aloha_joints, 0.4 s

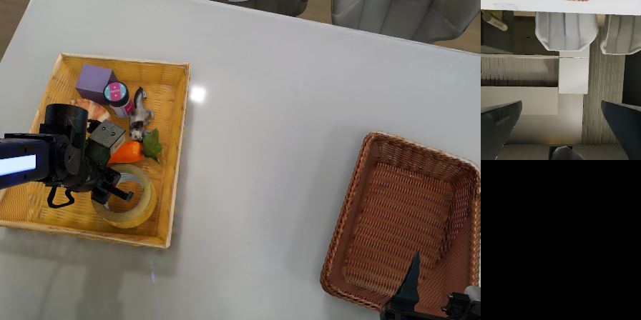R joints -13 4 -4 -3 -2 -2, 241 -290 286, 97 -15 -21, 15 99 -2, 84. L joints -3 132 68 -15 5 25, 398 238 65, 16 -8 -98, 43 90 0, 18. Camera 147 -26 895, 35 2 -94, 5 -100 0
[-0.046, 2.305, 1.196, -0.265, 0.091, 0.432, 0.22, -0.221, 0.065, -0.072, -0.059, -0.031, -0.030, 1.00]

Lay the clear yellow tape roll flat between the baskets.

[-0.042, 2.193, 1.280, -0.452, 0.096, 0.436, 0.00, -0.221, 0.065, -0.072, -0.059, -0.031, -0.030, 1.00]
